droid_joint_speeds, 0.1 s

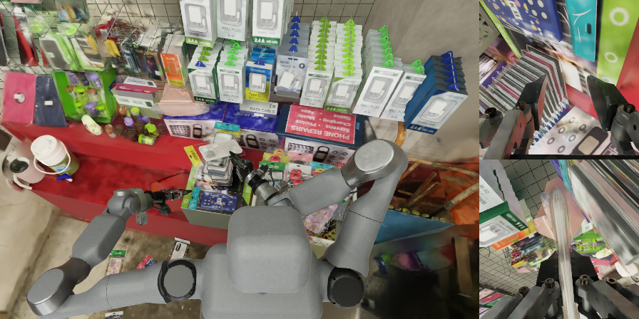R joints -120 -69 72 133 -115 23 -65, 461 104 541, 78 61 -11, -28 20 -94, 12. L joints 138 -9 -83 -109 87 -33 -27, 396 305 324, 45 -64 -62, 30 76 -57, 40. Camera -93 41 1512, 48 2 -88, 2 -100 -2

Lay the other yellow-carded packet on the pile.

[-0.25, 0.32, 0.49, 0.12, 0.31, -0.65, 0.02, 0.99, 0.00, 0.00, 0.00, 0.00, 0.00, 0.00, 0.00, 0.55]
